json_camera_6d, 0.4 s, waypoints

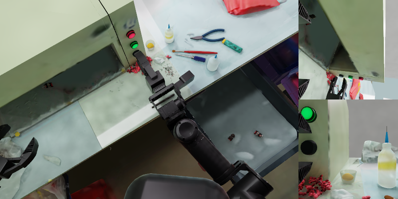R -39 -157 889, -51 -81 29, 10 28 95, 52. L -369 86 712, 41 -78 47, 91 36 -20, 94. Camera 878, -10 -29 -95
{"right": {"position": [-0.039, -0.157, 0.889], "rotation": [0.854, -0.516, 0.065, 0.098, 0.282, 0.954], "gripper": 0.052}, "left": {"position": [-0.369, 0.086, 0.712], "rotation": [0.018, -0.508, -0.861, 0.911, 0.364, -0.196], "gripper": 0.094}}

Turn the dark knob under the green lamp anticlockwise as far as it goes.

{"right": {"position": [-0.042, -0.160, 0.890], "rotation": [0.851, -0.521, 0.067, 0.098, 0.283, 0.954], "gripper": 0.000}, "left": {"position": [-0.369, 0.086, 0.712], "rotation": [0.018, -0.508, -0.861, 0.911, 0.364, -0.196], "gripper": 0.094}}
